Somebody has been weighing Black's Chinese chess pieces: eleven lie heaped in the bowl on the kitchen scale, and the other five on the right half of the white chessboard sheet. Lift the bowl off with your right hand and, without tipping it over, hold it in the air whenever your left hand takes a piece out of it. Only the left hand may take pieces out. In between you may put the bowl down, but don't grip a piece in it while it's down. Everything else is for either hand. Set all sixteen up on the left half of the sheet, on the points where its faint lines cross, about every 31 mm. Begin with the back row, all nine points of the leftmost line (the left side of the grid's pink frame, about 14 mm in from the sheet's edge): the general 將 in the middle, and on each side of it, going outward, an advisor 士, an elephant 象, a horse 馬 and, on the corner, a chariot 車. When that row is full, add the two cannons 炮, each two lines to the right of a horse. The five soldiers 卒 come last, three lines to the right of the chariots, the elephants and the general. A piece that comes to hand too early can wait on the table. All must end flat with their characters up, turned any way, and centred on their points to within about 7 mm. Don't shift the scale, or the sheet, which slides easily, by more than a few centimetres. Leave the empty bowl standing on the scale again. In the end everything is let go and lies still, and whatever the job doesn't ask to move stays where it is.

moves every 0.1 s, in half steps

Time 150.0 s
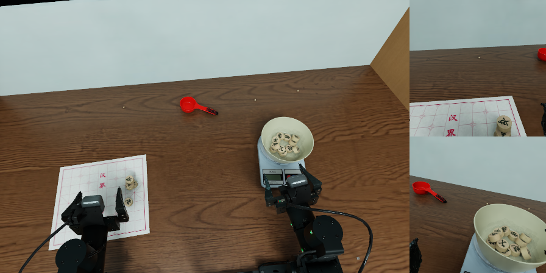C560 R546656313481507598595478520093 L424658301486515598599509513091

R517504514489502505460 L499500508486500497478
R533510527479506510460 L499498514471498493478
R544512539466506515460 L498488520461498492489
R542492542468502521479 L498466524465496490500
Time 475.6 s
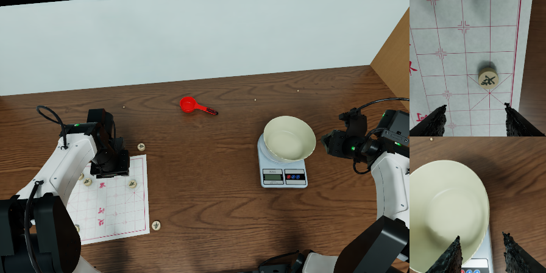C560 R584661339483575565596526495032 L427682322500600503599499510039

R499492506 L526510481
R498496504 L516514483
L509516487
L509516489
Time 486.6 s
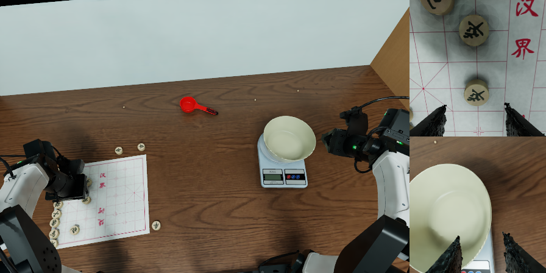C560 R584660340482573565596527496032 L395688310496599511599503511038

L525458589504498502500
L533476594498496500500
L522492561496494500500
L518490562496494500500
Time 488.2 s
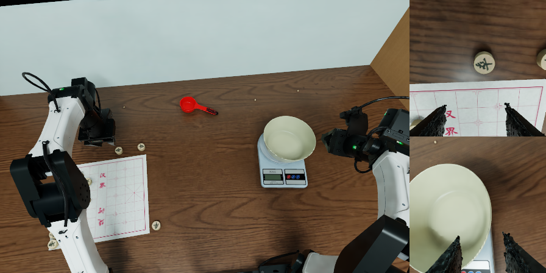C560 R584660340482573565596527496032 L412682349501600503600499510038

L506512521
L503518512
L503524508
L503530506
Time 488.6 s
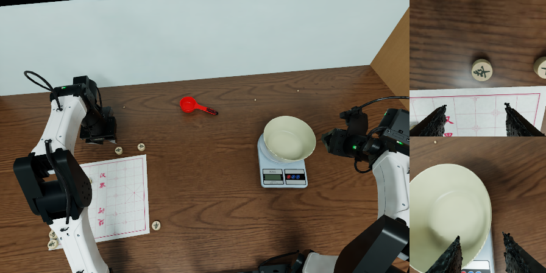C560 R584660340482573565596527496032 L412682352500600505599499511038

L504534500
L504538496494498501500
L504540498494498501500
L506534497494498501500
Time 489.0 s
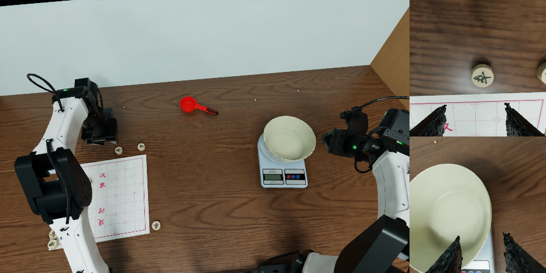C560 R584660340482573565596527496032 L412685352500600505599499511038

L506528497494498501500
L506522497494498501500
L504520496494498501500
L504520498494500501500
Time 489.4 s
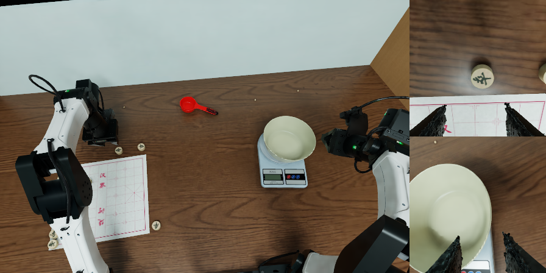C560 R584660340482573565596527496032 L412686352501600504599499511038

L504516498
L502508500
hold
L498496502
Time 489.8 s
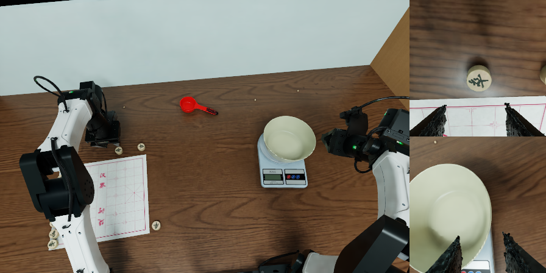C560 R584660340482573565596527496032 L413688351501600502599499511038

L498496502
L498496504
L498496502
L498496504
L498496504
L498496504
L500496504
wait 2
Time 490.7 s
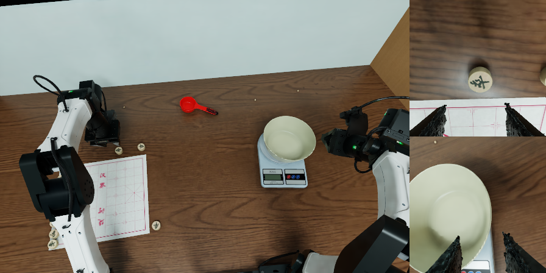C560 R584660340482573565596527496032 L413688352500600503599500511038

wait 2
L504522496
L508540497
L509544491
L510548481492498499500
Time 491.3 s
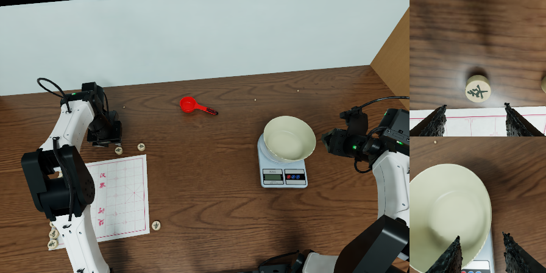C560 R584660340482573565596527496032 L414691353500600505599500510038

L506548482494498499500
L506546484
L504538482494498499500
L504532484494500499500
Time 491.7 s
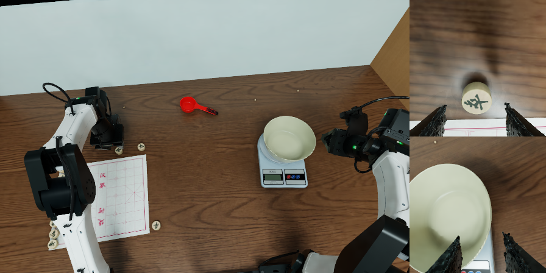C560 R584660340482573565596527496032 L414695353500600505599500511038

L503530486
L503532486
L504534484494500499500
L504534484494500499500
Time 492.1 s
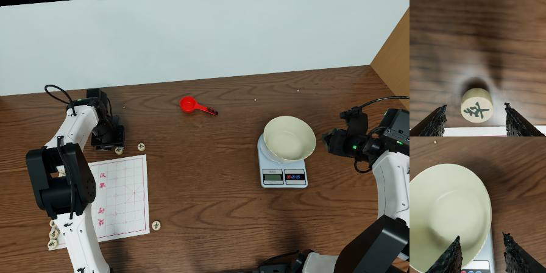C560 R584660340482573565596527496032 L414697353500600505599500511038

L504534484
L504528484
L504522484
L505518486
